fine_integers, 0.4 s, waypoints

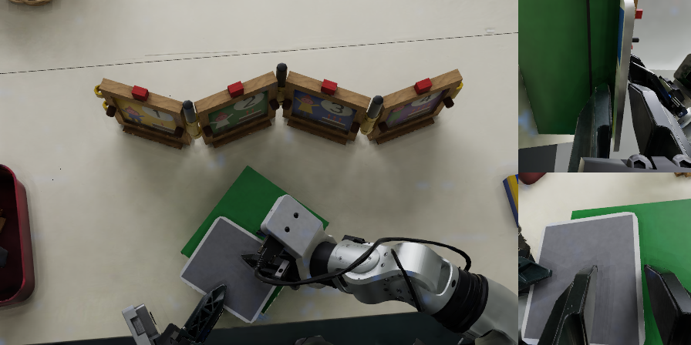R 237 9 92, 33 72 -61, 81 -55 -21, 34. L 182 58 75, 81 -58 -2, 1 -2 100, 15. Camera 85 14 946, 28 -2 -96, -6 -100 0
23653,900,9182,-21729,-10110,-9024,3427,18201,5781,7452,14653,7402,7451,1516

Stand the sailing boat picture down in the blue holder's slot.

25186,-8,12308,-21765,-9958,-9221,3554,18229,5824,7547,14591,7280,7603,1374
